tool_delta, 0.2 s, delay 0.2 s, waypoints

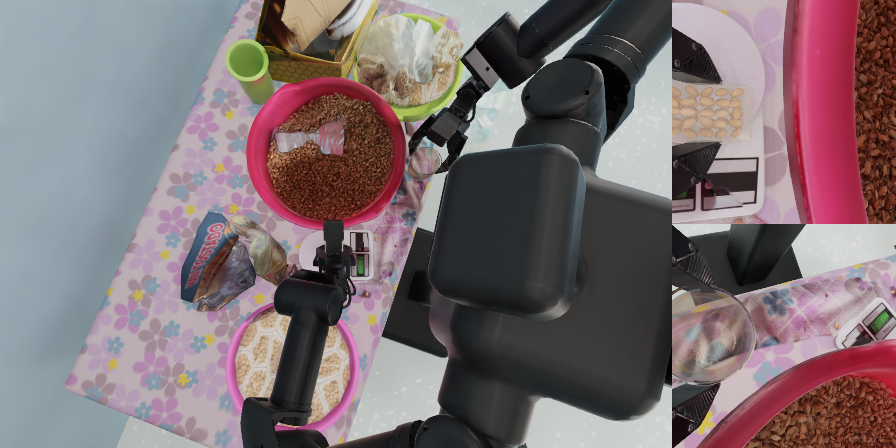R 246 892 308, -22 91 -36, -78 6 62, 79. L -5 976 74, -1 93 36, 100 0 1, 51. Camera 1027, 0 99 15, 100 0 0

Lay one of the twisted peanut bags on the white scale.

R492499522499500503483 L497502508499500500512
